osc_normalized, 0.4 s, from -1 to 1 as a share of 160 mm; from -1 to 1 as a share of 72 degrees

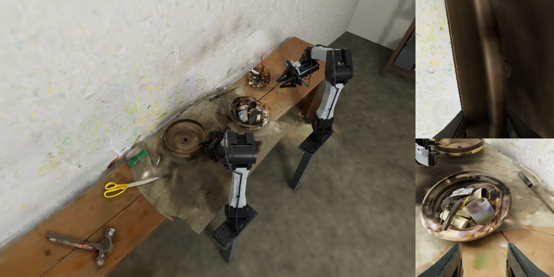R 290 -346 159, 44 80 -41, 88 -48 0, 37. L 351 152 45, 92 23 -30, -30 -6 -95, 28. Camera -227 701 1182, 42 -42 -80, -71 -70 0

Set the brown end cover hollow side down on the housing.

[0.000, 0.000, 0.000, 0.000, 0.000, 0.000, 0.26, -0.006, -0.005, 0.245, 0.007, 0.011, -0.007, 1.00]
